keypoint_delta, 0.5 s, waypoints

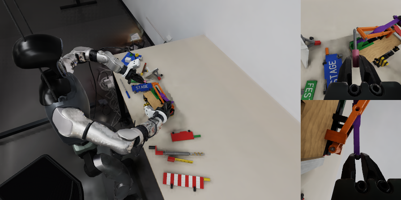R 99 685 547, 49 14 86, -14 -96 23, 10. L -37 682 698, 80 60 -7, 0 -12 -99, 11. Camera 792, 0 77 64, 100 0 0

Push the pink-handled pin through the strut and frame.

R500500500498491502501510497 L521471393504497511494507484
